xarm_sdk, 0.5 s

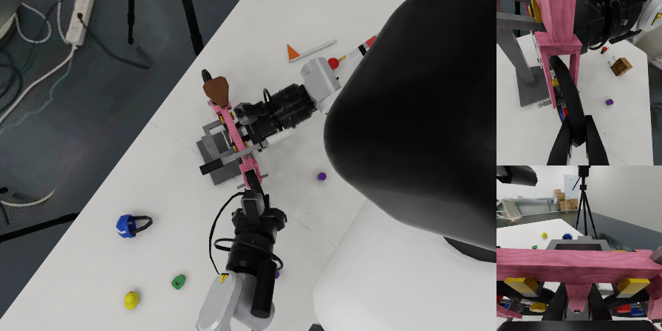R 322 -32 172, 49 81 -34, 86 -52 0, 22. L 180 58 158, 34 -80 -49, -78 -53 33, 16. Camera 187 109 928, 9 -13 -99, -82 -57 0
right.set_servo_cartesian([322.0, -32.4, 172.3, 179.8, -70.3, 59.2])
right.set_gripper_position(222)
left.set_servo_cartesian([180.2, 57.8, 158.0, 146.3, -53.9, -27.6])
left.set_gripper_position(158)

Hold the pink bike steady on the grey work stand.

right.set_servo_cartesian([322.4, -33.5, 171.2, 179.5, -70.1, 59.3])
right.set_gripper_position(0)
left.set_servo_cartesian([181.0, 58.6, 146.2, 146.8, -53.9, -28.0])
left.set_gripper_position(0)
